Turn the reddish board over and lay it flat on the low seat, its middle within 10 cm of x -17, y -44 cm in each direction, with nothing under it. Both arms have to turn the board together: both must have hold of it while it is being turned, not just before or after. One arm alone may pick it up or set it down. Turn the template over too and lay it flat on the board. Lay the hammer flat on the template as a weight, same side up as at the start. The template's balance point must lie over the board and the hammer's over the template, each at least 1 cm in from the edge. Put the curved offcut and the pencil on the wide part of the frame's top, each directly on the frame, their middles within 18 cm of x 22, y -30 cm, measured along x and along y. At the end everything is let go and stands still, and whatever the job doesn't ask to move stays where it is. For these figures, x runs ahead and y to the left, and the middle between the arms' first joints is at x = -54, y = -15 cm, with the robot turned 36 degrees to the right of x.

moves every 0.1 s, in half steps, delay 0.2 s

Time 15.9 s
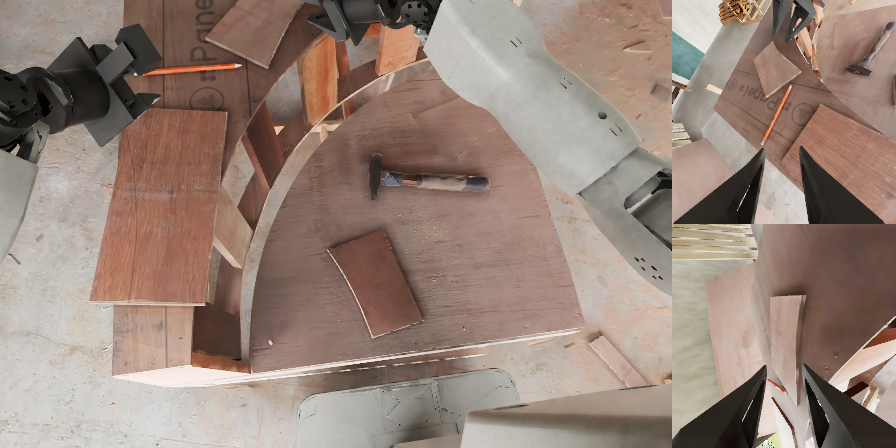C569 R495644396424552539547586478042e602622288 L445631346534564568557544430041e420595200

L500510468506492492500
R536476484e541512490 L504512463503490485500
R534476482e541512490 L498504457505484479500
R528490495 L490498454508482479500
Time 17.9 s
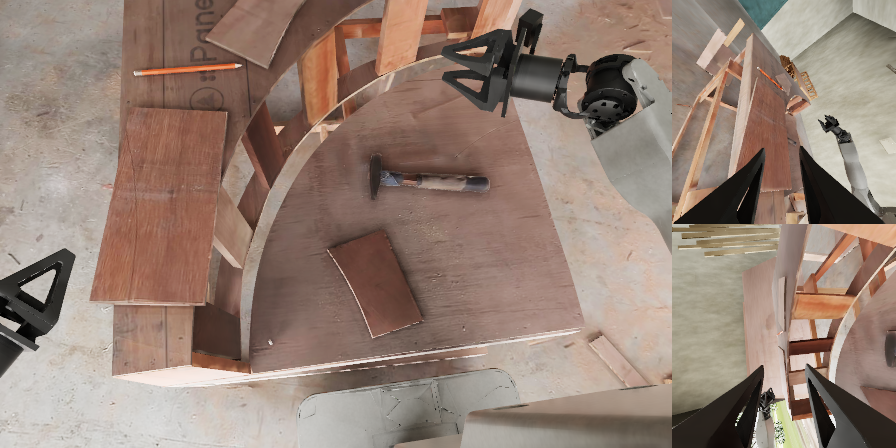C569 R548634361410526536525596490049e650637248 L432632285539517590552415494041e474620148

R612508395502476511500e633442429 L484568457485492445500
R608506395502470511500e631428445 L488556472488496462500e453454477
R604500390502462511500e625418461 L492530487493500483500e448454481
R606496386500458510500e645388489 L494504498
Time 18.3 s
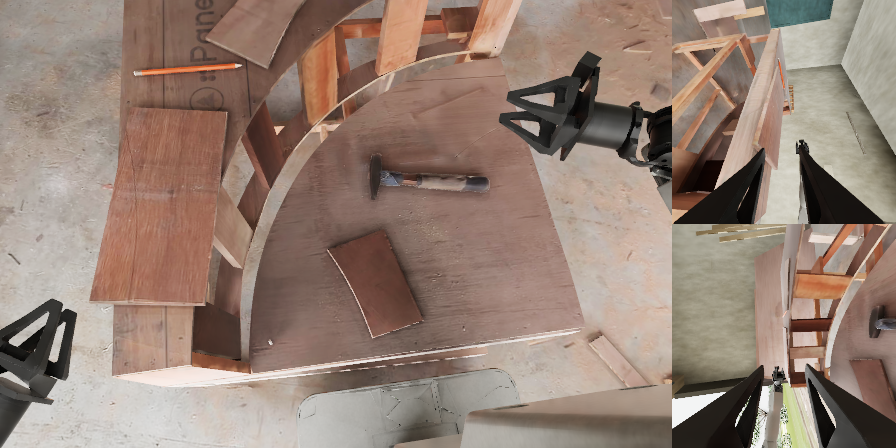C569 R568634343405515526514599495049e671631234 L429645274537508593508400506041e474614141

R604494382500450510500e674328541 L493494500
R608488370499440512500e684280582 L497494500e462464488
R613488359499432512500e674262604 Le458458487
R632480353498426513500e661250612
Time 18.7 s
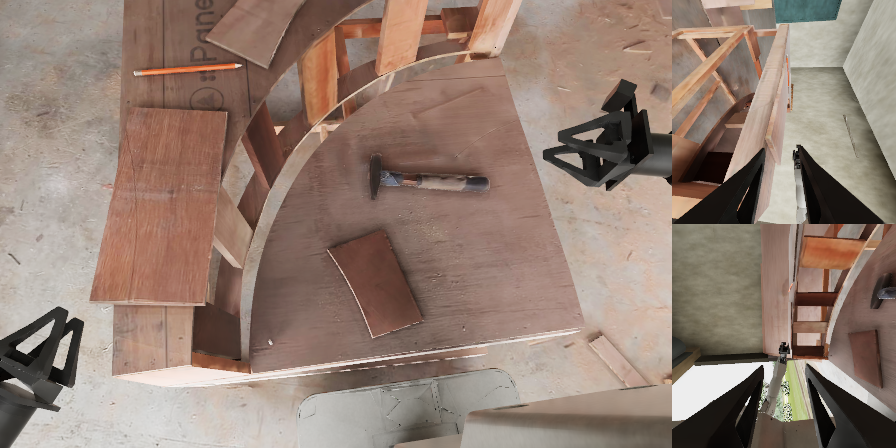C569 R580633329401508508508600499049e689618231 L429648274538508592503400507041e467609139

R638478362498428510500e640258610
R644480371496434509500e619276595
R635482397494446505500e598308573 Le476476496
R623484422493458503500e575342553 Le476476496
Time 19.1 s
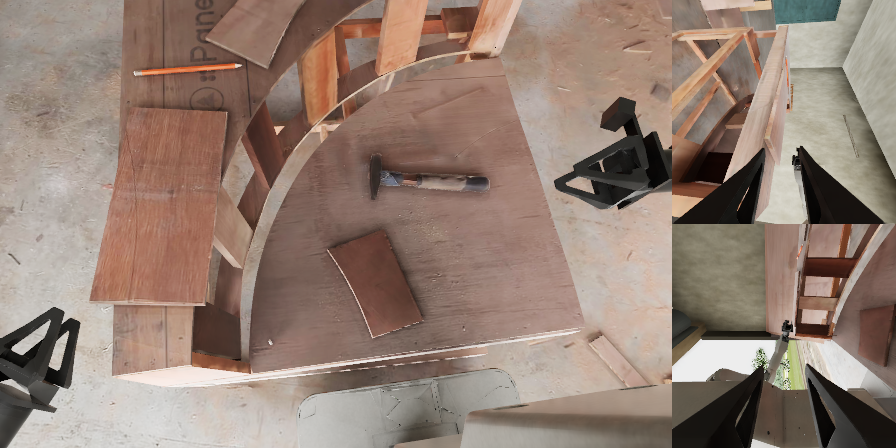C569 R583632316401503487502600502049e702602240 L428647273538509592504400508041e463604138

R604484449496472499500e556378535
R577486473497484498500e536416518
R544490497500494497500e519456508
R514494508
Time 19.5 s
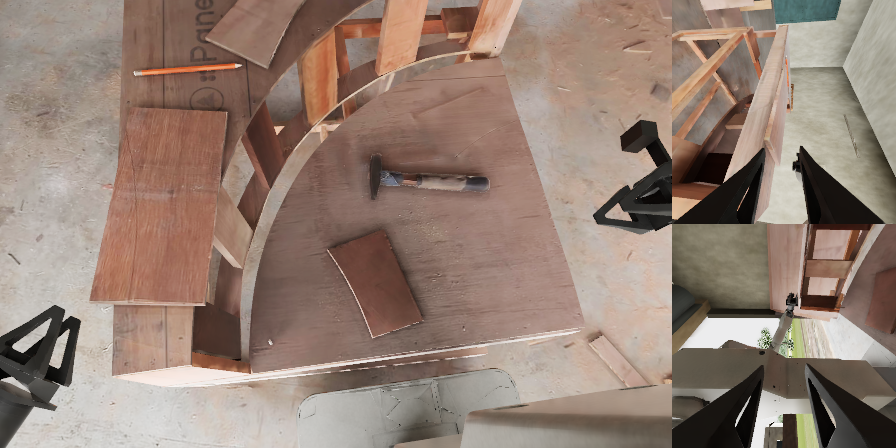C569 R596631304405499469499600499049e710586247 L428647274539509592504400508041e461603138

R496498502
R497500498
hold
hold
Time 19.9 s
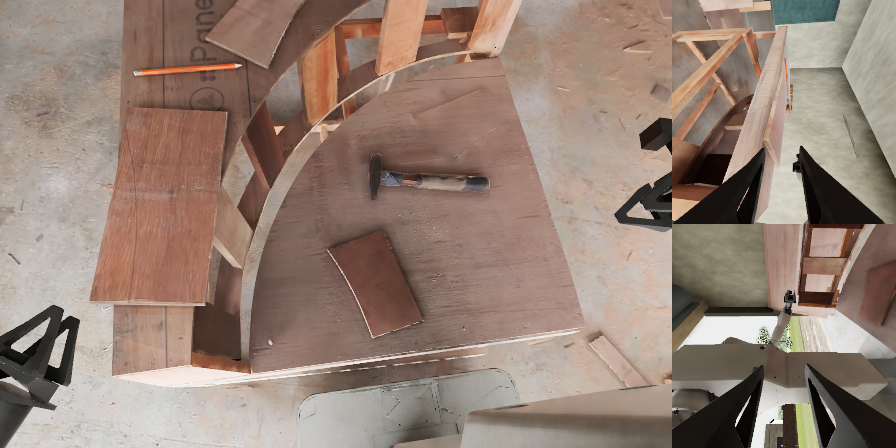C569 R600631305405501468501600500049e713580248 L428647274538509592504400508041e461603138

hold
L503516507506500499500
L506532512510500497500
L511540520
L507520529504498498500e482508522
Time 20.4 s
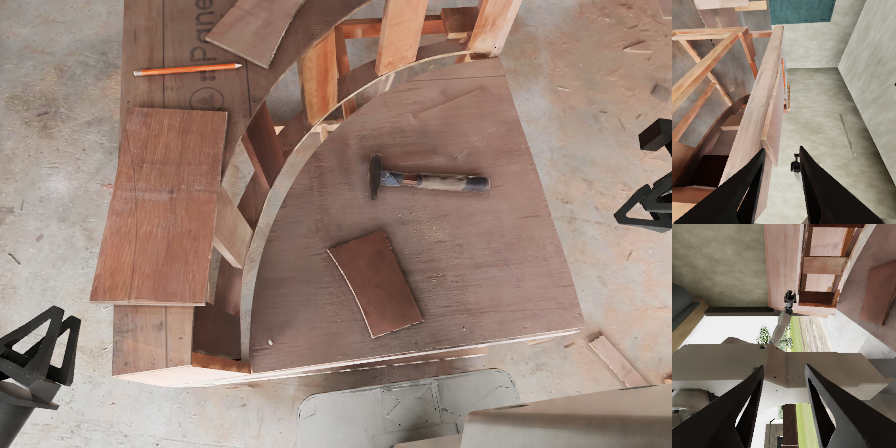C569 R600631305405501468501600500049e713580248 L429648274539505592502400505041e461603138

L510510531e476500517
L508500535
L509502533
L510500534
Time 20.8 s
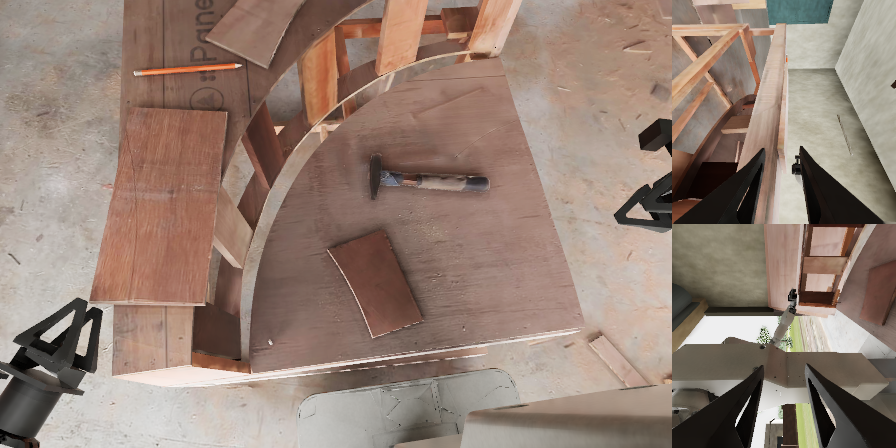C569 R600631305405501468501600500049e713580248 L432653278538503592501400503041e459606142

L508502520499502502460e485498511
L501500508502500501460e485492504
L498500503500500503473
L497500500500500500492
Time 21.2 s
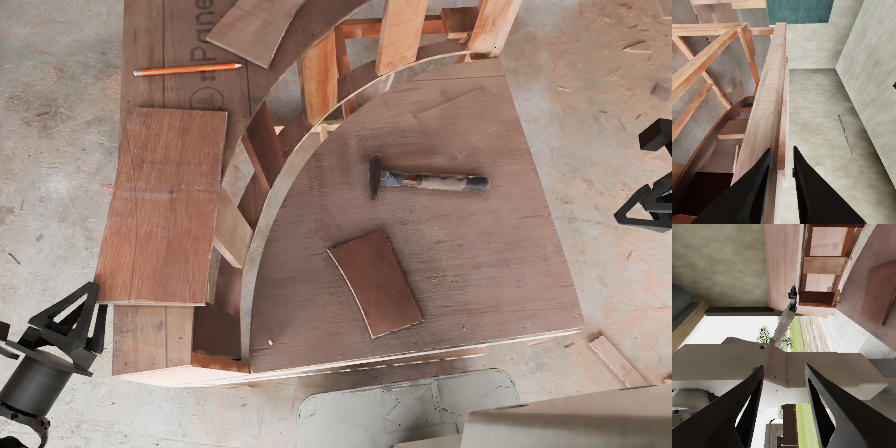C569 R600631305405501468501600500049e713580248 L433653284538503592501400503018e458607145

L498504499497500500492
L498504499497500500492
L500504500
L500504500
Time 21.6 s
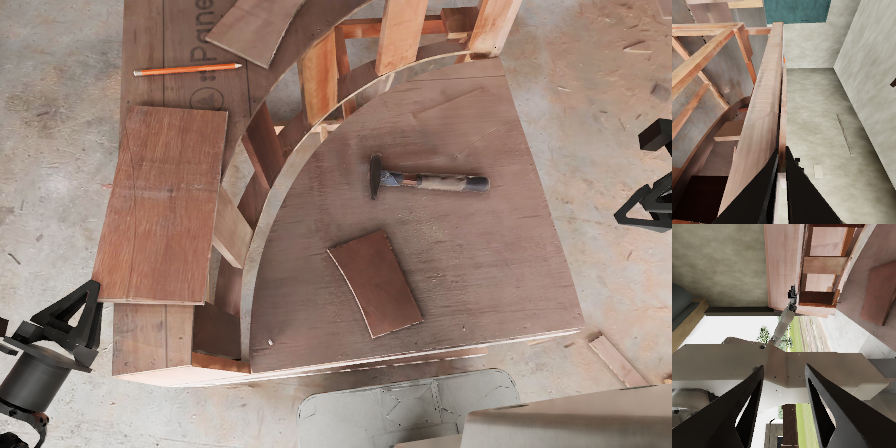C569 R600631305405501468501600500049e713580248 L433652284538502592501400501008e456606145

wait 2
R492496511 L503480500
R485492521 L507458500
R484488530 L520438499499504502492
R486486534 L533422501504508498492
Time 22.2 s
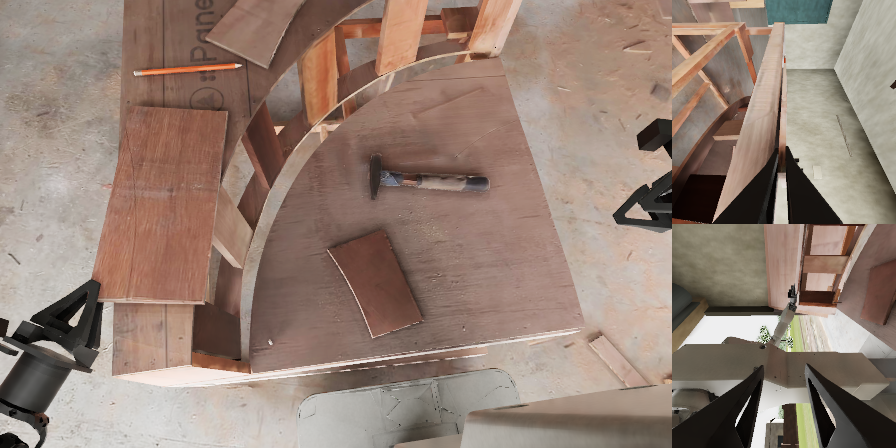C569 R599630305406500467501600499049e712580249 L434651284538503593501400503008e456605144

R494490525 L560424508506520495492
R498494513 L580430515507528493492
R501498506e502484514 L594450522506536495492
R502502501e504480515 L602462525507540493492
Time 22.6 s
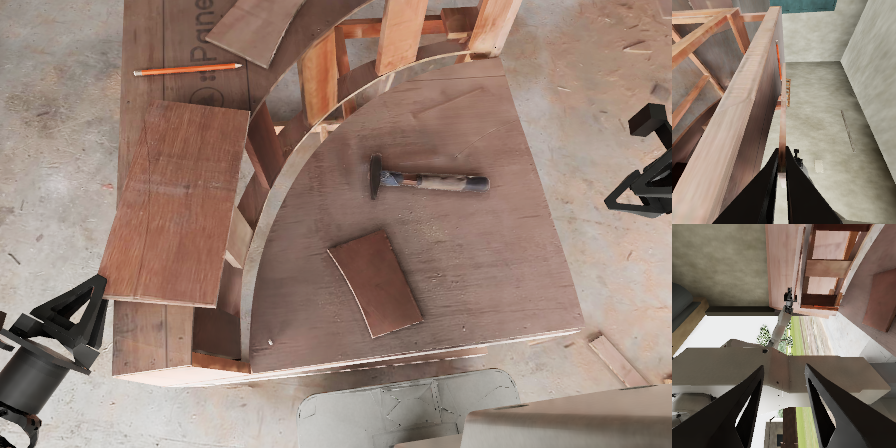C569 R596628310406500467500600501049e711580253 L441642284545507589503400506009e454600141

R503502502 L601470527508542496492
R505486518 L603468528509542494492e422474563
R504494508 L600464528509542491492e408464575
R501510491 L603466528507546493492e404462592
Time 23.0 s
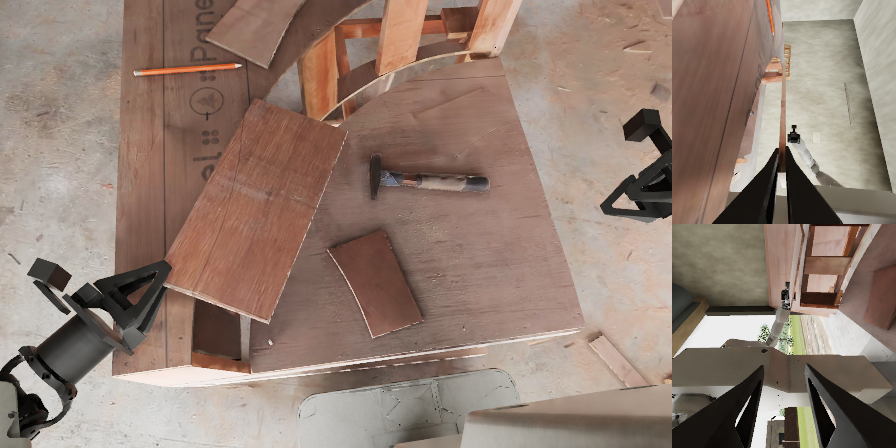C569 R596628309406500466500600500049e711579255 L461639287568506573503400505009e445598148

R499508494e502482514 L613466530507550493492e410470608
Re501480516 L616462533507550493492e419480619
R501494506 L615462531507550493492e436494623
R500484517 L616460533507552493492e455514627
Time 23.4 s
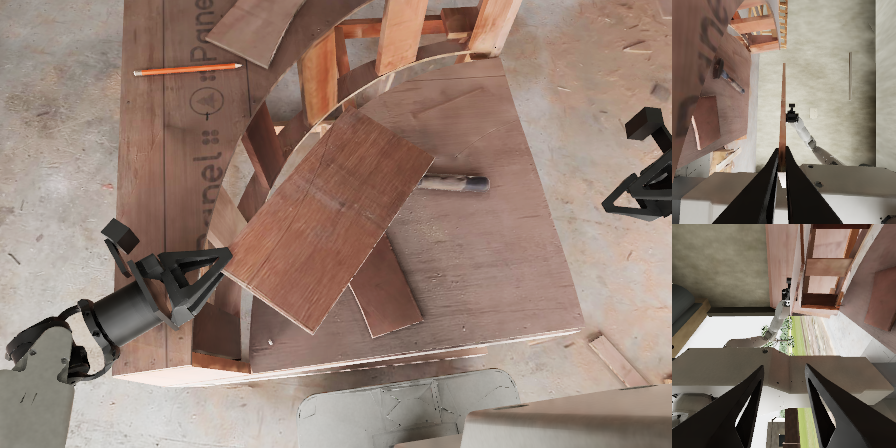C569 R596630308406500466501600498049e711578256 L480638291584503554501400504009e432594161

L626458537509556491492e460518645
R499512487 L640460537507562490492e452508676
R501510488 L653460539507568490492e447496709
Re501484513 L668460539506576492492e444482744
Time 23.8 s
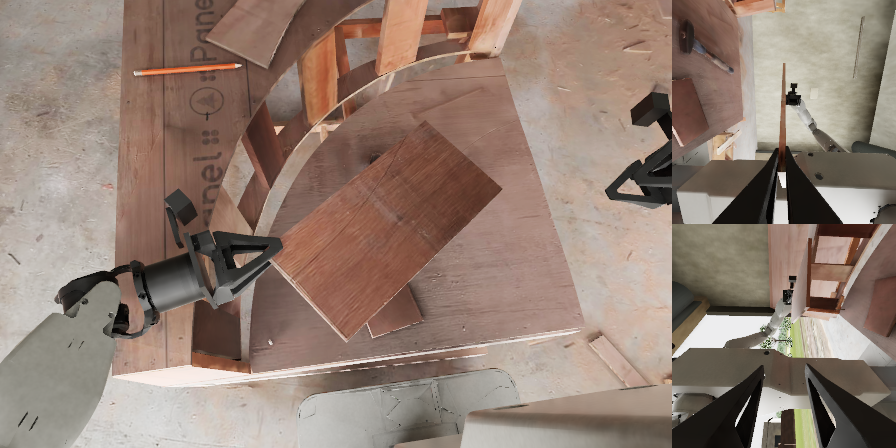C569 R596627311406500467500600501049e711576257 L493636294593501536500400502009e426595175

Re501482516 L665460537506576492492e448474752
R501494506 L665460537505576493492e453468760
R499490509 L645462533505570496492e455464739
L627464528504564498492e458462720
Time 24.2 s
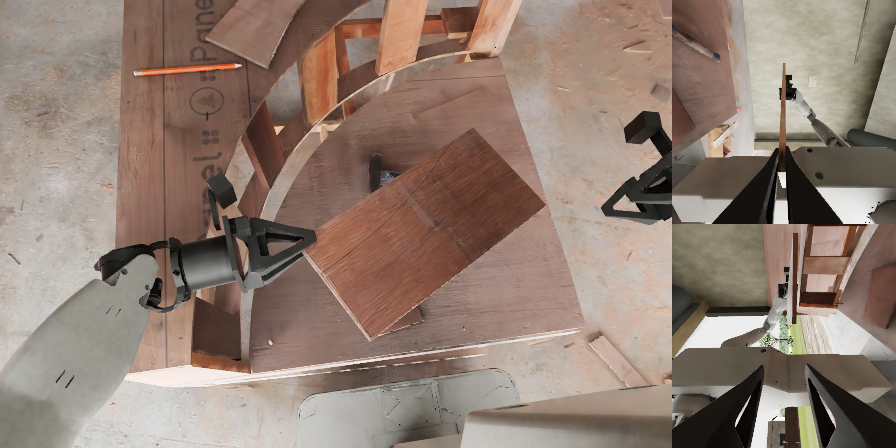C569 R596630308406501467501600499049e712575258 L503636296597498525498400501009e423596185

R500508493 L609464525504558498492e462458701
R501506496 L593468521503552500492e464458680
L578470518503546500492e468458661
L565470516503542500492e472458641
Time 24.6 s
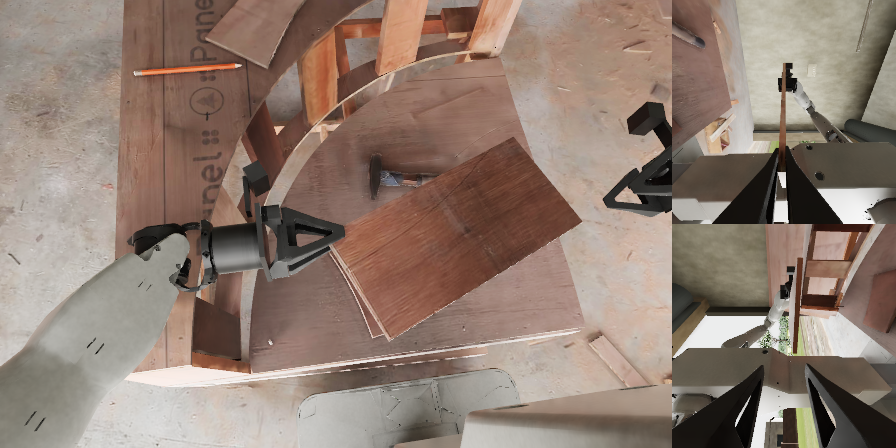C569 R596629309406500467500600500049e712574259 L512635297599496515496400501009e422597195

L551472514503536500492e475460624
L541472514503530500492e478464604
L530472513503524500492e481468587
L521472512503518500492e485472570
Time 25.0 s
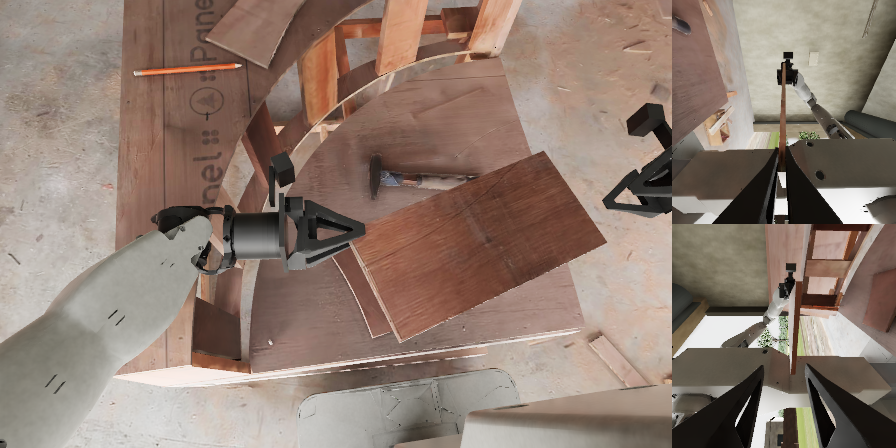C569 R596629309406500467500600500049e712574259 L518635298600497505496400501009e420596204

L512472514502514497492e489478551
L506472512502508497492e492484536
L501472513502504494492
L500476510500500493492
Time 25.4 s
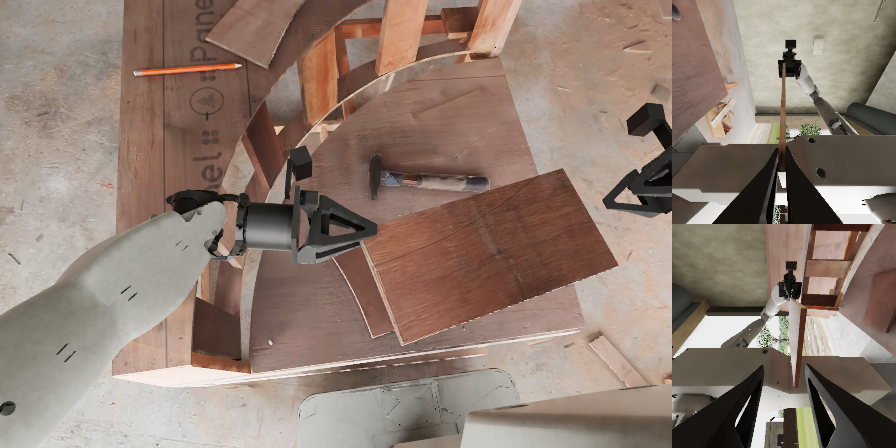C569 R596629310406500467500600500049e712574259 L521634298600499496499400501009e418593212

L502480504500500493492
L503482502500500493492
L503482500500500493492
L502486501
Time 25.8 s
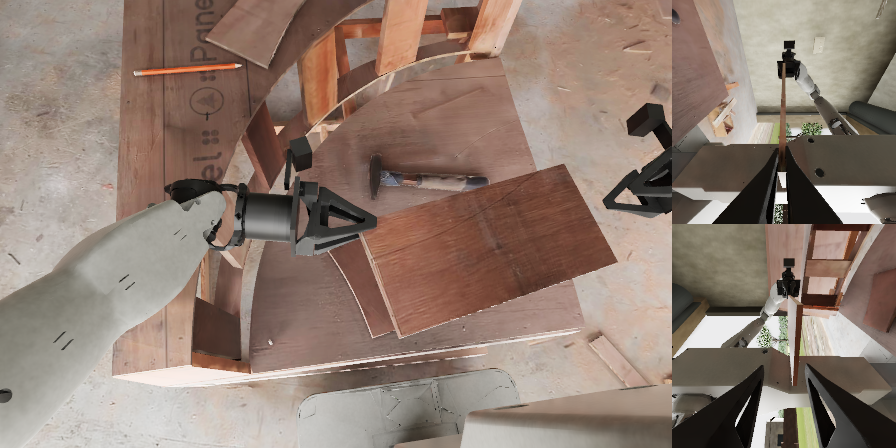C569 R596629309406500467500600500049e712574259 L520633299600499496499400500009e418592214

L502490501
L500494503
L500496503
hold
